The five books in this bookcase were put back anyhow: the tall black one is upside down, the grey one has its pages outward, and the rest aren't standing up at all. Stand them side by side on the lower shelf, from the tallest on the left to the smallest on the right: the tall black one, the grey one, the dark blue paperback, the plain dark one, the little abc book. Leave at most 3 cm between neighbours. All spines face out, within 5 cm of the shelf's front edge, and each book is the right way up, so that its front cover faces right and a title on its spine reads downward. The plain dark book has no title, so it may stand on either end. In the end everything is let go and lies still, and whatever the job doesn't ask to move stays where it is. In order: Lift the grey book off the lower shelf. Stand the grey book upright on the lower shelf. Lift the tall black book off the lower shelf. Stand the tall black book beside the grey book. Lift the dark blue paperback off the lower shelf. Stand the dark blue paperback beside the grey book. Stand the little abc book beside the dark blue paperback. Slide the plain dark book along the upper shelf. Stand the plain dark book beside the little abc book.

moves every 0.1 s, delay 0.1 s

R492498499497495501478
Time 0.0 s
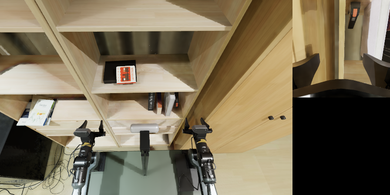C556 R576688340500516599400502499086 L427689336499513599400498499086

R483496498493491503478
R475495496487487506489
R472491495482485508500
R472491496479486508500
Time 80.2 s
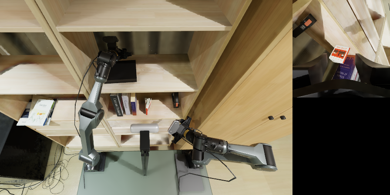C556 R546692331470571564444541428055 L466632420512550586401510508052

L499530498488500499500
L499530499489500500500
L500528495489500500500
L501525491489501500500
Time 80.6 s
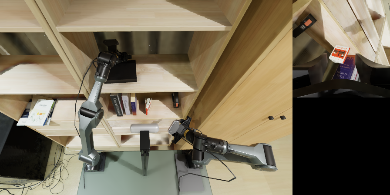C556 R546692331470571564444541428055 L466639420512558581401511507052

L500522488489500500500
L499523484488499500500
L499524481487499499500
L500525480487498499500
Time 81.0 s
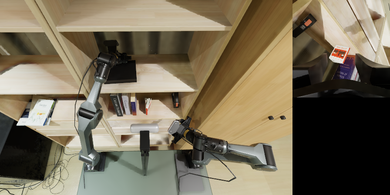C556 R546692331470571564444541428055 L466639418512559580401510508052

L501525481487498499500
L502526481486498499500
L502528481486498499500
L502529479486498499500
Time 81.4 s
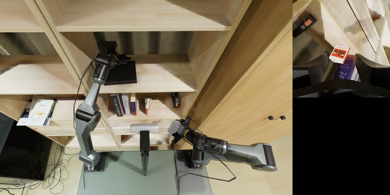C556 R546692331470571564444541428055 L465639415512560579401510507052

L502530479486498500500
L502531479485498500500
L502532480485498500500
L502532479485498500500
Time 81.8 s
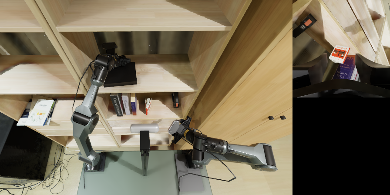C556 R546692331470571564444541428055 L465638411512561579401511507052

L502534479485498501500
L502535479484498501500
L502536479484498501500
L502537479484498501500
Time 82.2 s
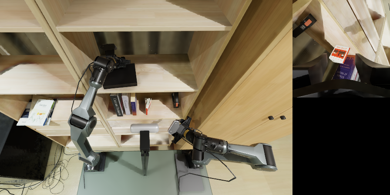C556 R546692331470571564444541428055 L465638407512561578401512506052

L503538478483498502500
L503539478483498502500
L502539479483498502500
L502540479483498502500
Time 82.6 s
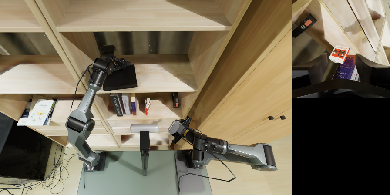C556 R546692331470571564444541428055 L465637403512561578401512506052

L502540478483497502500
L502542478482497502500
L502542478482497502500
L502543478482497503500
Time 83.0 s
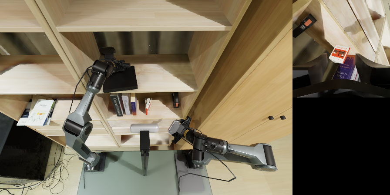C556 R546692331470571564444541428055 L465637399512561578401513505052

L502544477482497503500
L502545477481497503500
L501545477481497503500
L501546477481497503500
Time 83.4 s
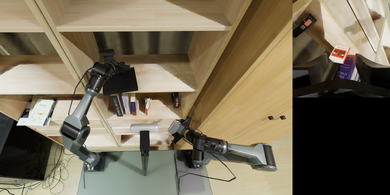C556 R546692331470571564444541428055 L466636395512561578401513505052

L501547477481497504500
L501547477481496504500
L501548477481496504500
L501548477481496504500
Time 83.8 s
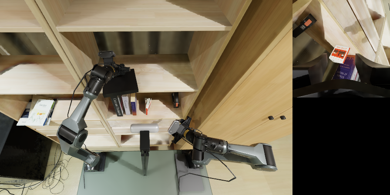C556 R546692331470571564444541428055 L466636391512561578401513505052

L501548480481496504500
L501548482481496504500
L501548485480497504500
L501548487480497504500
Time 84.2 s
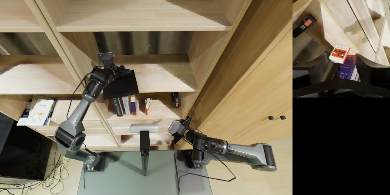C556 R546692331470571564444541428055 L466636388512560579401513505052

L501548488480497504500
L500548488480497504500
L501548488480497504500
L501548488480497504500
L501548488480497504500
L501548488480497504500
L498532496487495505500
L495516503494494506500
L496505504498495505500
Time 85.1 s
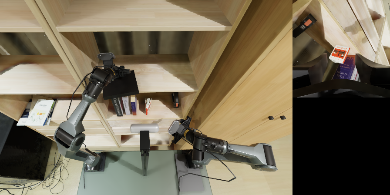C556 R546692331470571564444541428055 L466636388511560579401512504052

L497496506501496505500
L503480502506500498500
L509467498510504492500
L519468484511510479500
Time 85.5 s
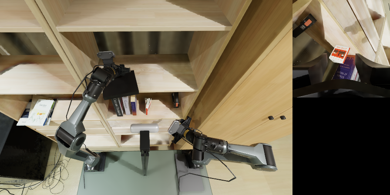C556 R546692331470571564444541428055 L466631388509557582401512503052

L529470472510516468500
L532480462507518461510
L534488459503518458510
L532494457501517457505
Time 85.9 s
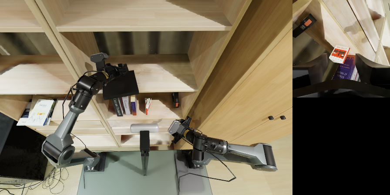C556 R546692331470571564444541428055 L473620376539537584413543522059

L530494457501516457500
L526498457499513457500
L524501458498511458500
L520514464494508462500
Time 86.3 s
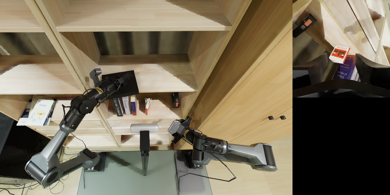C556 R546692331470571564444541428055 L482616358564508576447576537062

L516525472491504467500
L510535479487501474500
L508531492488498486500
L506536494487496490500
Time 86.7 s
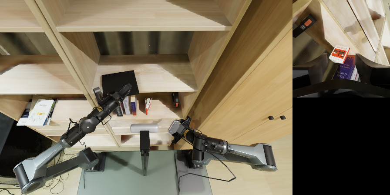C556 R546692331470571564444541428055 L485620344568484572482591536062

L502542493484495492500
L501549489482495493500
L497548492481494496500
L495545495482493499500
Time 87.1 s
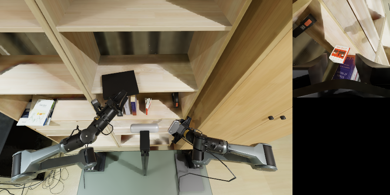C556 R546692331470571564444541428055 L480627340558484580498598521062

L496538499485493502500
L500533500488494504500
L508525499492497507500
L514520497496501508500
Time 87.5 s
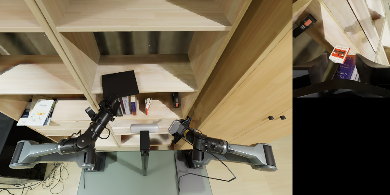C556 R546692331470571564444541428055 L468636341542496591506600501062

L523513495500505509500
L529508494503507509500
L533506493504509510500
L534506493505510510500
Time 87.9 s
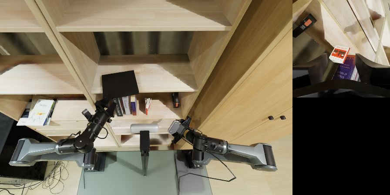C556 R546692331470571564444541428055 L464639342536501593509600496062

L535505492505510510500
L535505492505510510500
L533505493505509509500
L527504493503508507500
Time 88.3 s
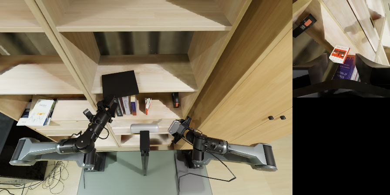C556 R546692331470571564444541428055 L467639342538501592505600497062

L519503495502507504500
L510501496501504502500
L504500499
hold
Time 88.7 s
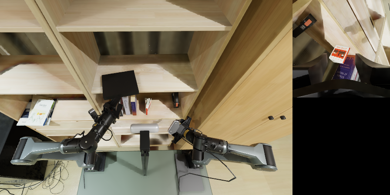C556 R546692331470571564444541428055 L473640340544501590500600500062

hold
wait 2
L499500505
L499499509499499499500
L500499517
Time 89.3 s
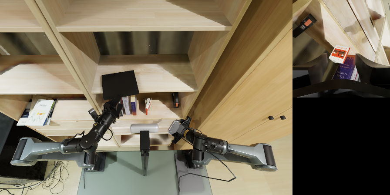C556 R546692331470571564444541428055 L472640341544501590499600500062

L502498522499500497500
L504496523499500497500
L505495522499501496500
L505494518500501497500
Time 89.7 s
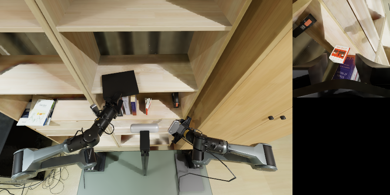C556 R546692331470571564444541428055 L473642349542502591498600499062

L504493515500501497500
L501492508500501496500
L497490504500499495500
L495489501500499494500
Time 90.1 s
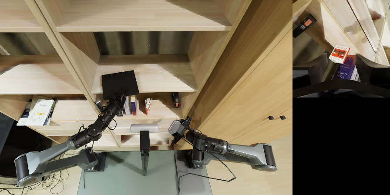C556 R546692331470571564444541428055 L476644353545503589494600499062

L494489501499498494500
L494489500499498494460
L493489500499498494460
L494492500499498495466
